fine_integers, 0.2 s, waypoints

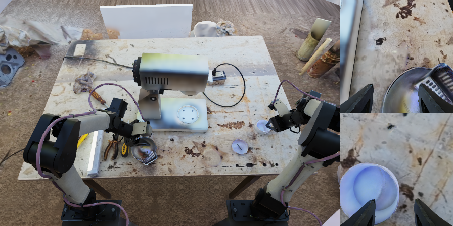R 362 -456 40, 33 25 -91, 42 -90 -10, 39. L 277 108 69, -4 -74 -67, -100 7 -1, 46. Camera -107 -3 856, 55 2 -84, 0 -100 -2
36191,-45630,3996,-28423,-5962,-5626,3855,27659,10822,6932,16593,-17823,7525,4565

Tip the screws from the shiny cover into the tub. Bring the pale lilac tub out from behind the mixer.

37250,-45202,2438,-28528,-6034,-5833,3790,28272,10372,4992,16656,-17954,7726,4545
